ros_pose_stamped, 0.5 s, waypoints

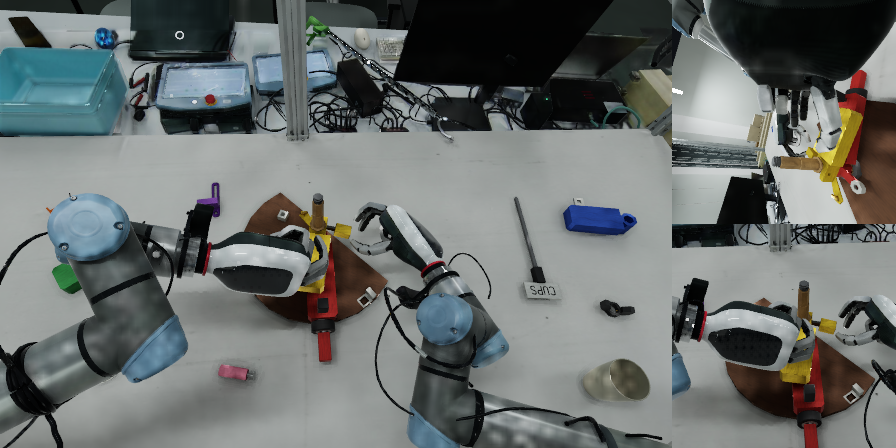R 595 -142 104, 20 95 -26, 98 -21 -2, 49, tips -29 105 194, -30 168 195, -52 159 185, -19 106 114, -62 116 85. L 517 -13 193, 46 -23 -86, 45 89 0, 74, tips -66 -88 183, -63 -178 187, -84 -159 173, -37 -102 119, -79 -117 77. Camera 186 -29 844, 50 -7 -86, -6 -100 5
right_pose: {position: {x: 0.5955, y: -0.1424, z: 0.1044}, orientation: {x: -0.621, y: -0.492, z: -0.470, w: 0.389}}
right_gripper: {position: 0.0493}
right_thumb: {thumb_x: -0.0292, thumb_y: 0.1046, thumb_z: 0.1941}
right_index: {index_x: -0.0295, index_y: 0.1680, index_z: 0.1949}
right_middle: {middle_x: -0.0515, middle_y: 0.1593, middle_z: 0.1850}
right_ring: {ring_x: -0.0186, ring_y: 0.1060, ring_z: 0.1139}
right_little: {little_x: -0.0622, little_y: 0.1161, little_z: 0.0848}
left_pose: {position: {x: 0.5174, y: -0.0128, z: 0.1927}, orientation: {x: 0.224, y: 0.938, z: -0.061, w: 0.259}}
left_gripper: {position: 0.0736}
left_thumb: {thumb_x: -0.0657, thumb_y: -0.0876, thumb_z: 0.1833}
left_index: {index_x: -0.0634, index_y: -0.1782, index_z: 0.1868}
left_middle: {middle_x: -0.0837, middle_y: -0.1590, middle_z: 0.1729}
left_ring: {ring_x: -0.0370, ring_y: -0.1019, ring_z: 0.1191}
left_little: {little_x: -0.0795, little_y: -0.1170, little_z: 0.0769}

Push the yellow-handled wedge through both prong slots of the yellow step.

right_pose: {position: {x: 0.6019, y: -0.1128, z: 0.0962}, orientation: {x: -0.612, y: -0.507, z: -0.482, w: 0.368}}
right_gripper: {position: 0.0565}
right_thumb: {thumb_x: -0.0293, thumb_y: 0.1050, thumb_z: 0.1939}
right_index: {index_x: -0.0296, index_y: 0.1675, index_z: 0.1948}
right_middle: {middle_x: -0.0515, middle_y: 0.1592, middle_z: 0.1849}
right_ring: {ring_x: -0.0185, ring_y: 0.1061, ring_z: 0.1138}
left_pose: {position: {x: 0.5175, y: -0.0127, z: 0.1926}, orientation: {x: 0.224, y: 0.938, z: -0.061, w: 0.259}}
left_gripper: {position: 0.0800}
left_thumb: {thumb_x: -0.0657, thumb_y: -0.0880, thumb_z: 0.1832}
left_index: {index_x: -0.0635, index_y: -0.1778, index_z: 0.1867}
left_ring: {ring_x: -0.0368, ring_y: -0.1020, ring_z: 0.1189}
